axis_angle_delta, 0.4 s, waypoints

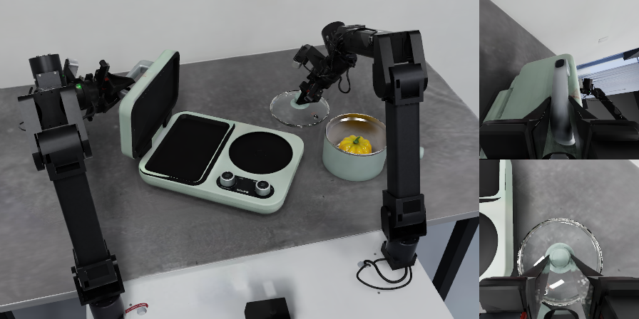R 474 -241 93, 32 41 -85, 78 -63 -2, 29. L 441 199 228, 45 -86 -23, -20 -35 91, 23. Camera -630 192 963, 71 -17 -68, -23 -97 0

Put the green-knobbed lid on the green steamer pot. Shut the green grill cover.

right position: -2.7 0.4 4.6; rotation: 0.70 -0.33 0.63 1.7; gripper: 0.0
left position: -2.3 -3.9 0.0; rotation: 0.86 -0.50 -0.04 12.2; gripper: 0.0
